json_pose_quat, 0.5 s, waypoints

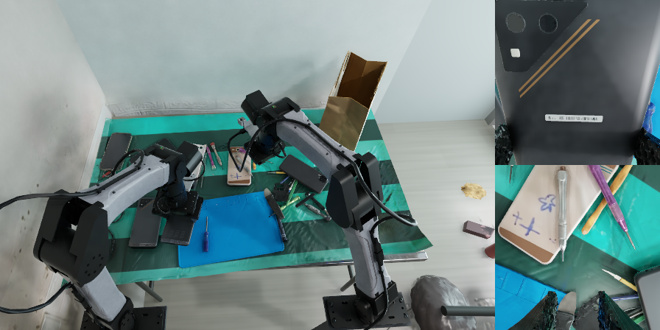R 415 -63 115, 20 11 -97, 51 -86 0, 30. L 259 170 70, -8 3 -100, -18 -98 -2, 79. Camera -109 5 864, 56 -3 -83, -6 -100 0
{"right": {"position": [0.415, -0.063, 0.115], "rotation": [0.028, -0.958, -0.265, -0.110], "gripper": 0.030}, "left": {"position": [0.259, 0.170, 0.070], "rotation": [0.012, -0.995, 0.089, 0.042], "gripper": 0.079}}

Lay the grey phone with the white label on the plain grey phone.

{"right": {"position": [0.453, -0.022, 0.091], "rotation": [0.032, -0.956, -0.265, -0.124]}, "left": {"position": [0.274, 0.260, 0.084], "rotation": [0.001, -0.999, 0.041, 0.012], "gripper": 0.063}}
